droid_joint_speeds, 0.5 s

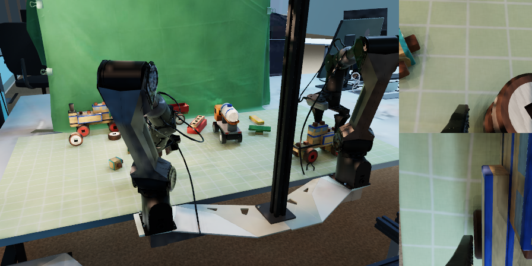R joints -20 69 -43 2 68 -117, 174 -354 111, 0 -1 -100, 99 11 0, 84. L joints -31 59 -13 73 22 -95, 240 252 76, 71 0 -71, 1 -100 0, 78. Camera -689 424 499, 88 -31 -36, -33 -94 0

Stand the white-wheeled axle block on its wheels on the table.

[0.00, 0.00, 0.00, 0.00, 0.00, 0.00, 0.16, -0.03, 0.00, 0.01, 0.04, 0.02, -0.04, 0.61]
